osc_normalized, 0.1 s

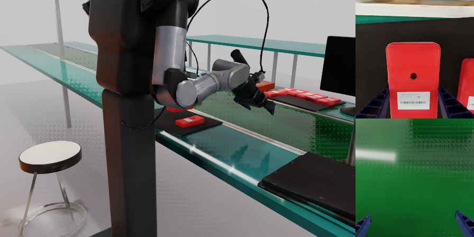R 431 -235 89, 79 9 -61, 13 -99 1, 103. L 281 102 57, 21 0 -98, 1 -100 0, 61. Camera -602 -1015 474, 58 75 -32, 79 -61 0

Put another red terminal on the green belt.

[0.000, 0.000, 0.000, 0.000, 0.000, 0.000, -1.00, 0.069, 0.019, -0.004, -0.004, 0.005, -0.008, 0.62]
